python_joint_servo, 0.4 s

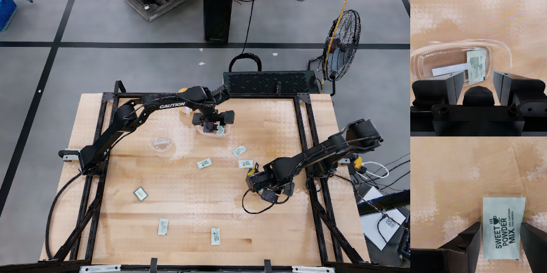R joints 19 90 41 -41 0 -53, -66 -244 12, 2 1 -100, 33 95 1, 33. L joints 25 140 118 -49 12 122, 192 -53 42, -6 -37 -93, -14 -92 38, 40. Camera -302 6 1020, 41 0 -91, 1 -100 0
right.servo_j([0.325, 1.570, 0.722, -0.716, 0.003, -0.929])
right.gripper.move(0.033)
left.servo_j([0.440, 2.445, 2.051, -0.864, 0.204, 2.125])
left.gripper.move(0.040)

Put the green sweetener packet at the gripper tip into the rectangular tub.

right.gripper.move(0.027)
left.servo_j([0.447, 2.410, 2.067, -0.915, 0.207, 2.134])
left.gripper.move(0.039)
